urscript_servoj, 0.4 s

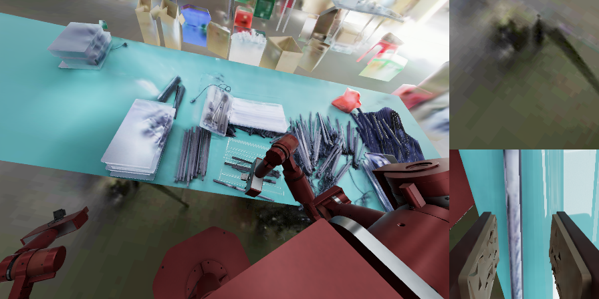R joints 125 -73 -99 -110 24 122 -29, 337 -320 72, 2 3 -100, 73 -69 0, 22. L joints 62 90 -74 -78 8 52 -20, 550 395 -26, 61 -1 -79, 1 -100 2, 74. Base. Head -28 60. Camera 218 -36 742, 42 -34 -84, -44 -89 13
servoj([2.1786, -1.2700, -1.7254, -1.9205, 0.4240, 2.1280, -0.5085]) # right
rq_move(178) # right
servoj([1.0894, 1.5696, -1.2997, -1.3591, 0.1381, 0.9034, -0.3446]) # left
rq_move(0) # left
set_base([0.000, 0.000, 0.0000])
set_head([-0.4894, 1.0484])

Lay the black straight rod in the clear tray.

servoj([2.2180, -1.3136, -1.7681, -1.8948, 0.3799, 2.1659, -0.4830]) # right
rq_move(181) # right
set_base([0.000, 0.000, 0.0022])
